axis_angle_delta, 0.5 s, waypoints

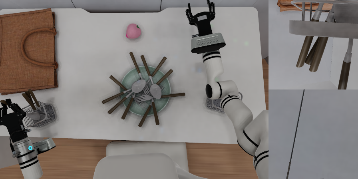R 600 -203 180, 99 12 -5, 13 -96 24, 62. L 248 466 211, 92 33 21, -32 95 -4, 14. Camera 158 -9 889, 18 6 -98, -1 -100 -6

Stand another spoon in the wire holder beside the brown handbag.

left position: 0.1 0.0 -0.8; rotation: 0.17 -0.97 -0.19 0.6; gripper: 2.7
